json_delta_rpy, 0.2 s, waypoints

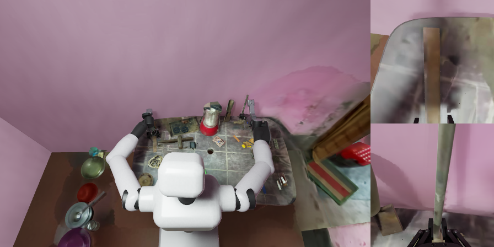R 691 -421 88, 76 10 -65, 6 -99 -9, 12. L 526 256 34, 6 1 -100, 15 -99 0, 50. Camera -165 -9 1294, 54 2 -84, 0 -100 -2

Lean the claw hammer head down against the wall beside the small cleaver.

{"right": {"position": {"x": -0.1, "y": -0.3, "z": -0.9}, "grip": 0.61}, "left": {"position": {"x": -1.0, "y": -0.6, "z": -4.9}, "rotation": {"roll": -0.5, "pitch": 0.4, "yaw": 0.0}, "grip": 0.72}}
